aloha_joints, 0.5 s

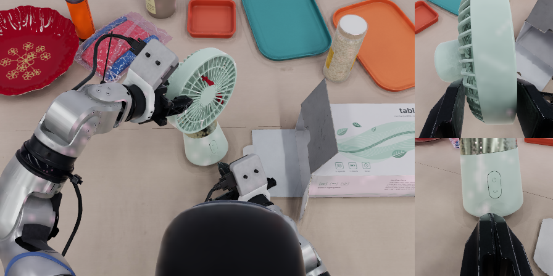R joints -22 -14 25 -5 20 25 -1, 351 1 49, 81 53 -27, 54 -84 -2, 0. L joints -73 52 -26 5 -66 69 -10, 395 77 206, 60 -54 -59, -67 -75 0, 41. Camera -60 14 815, 52 2 -85, 5 -100 1
[-1.281, 0.908, -0.457, 0.089, -1.146, 1.199, -0.175, 0.50, -0.386, -0.251, 0.444, -0.094, 0.346, 0.438, -0.019, 0.00]

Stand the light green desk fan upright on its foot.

[-1.282, 0.951, -0.565, 0.010, -1.010, 1.109, -0.236, 0.00, -0.478, -0.196, 0.451, 0.054, 0.324, 0.389, -0.014, 0.00]
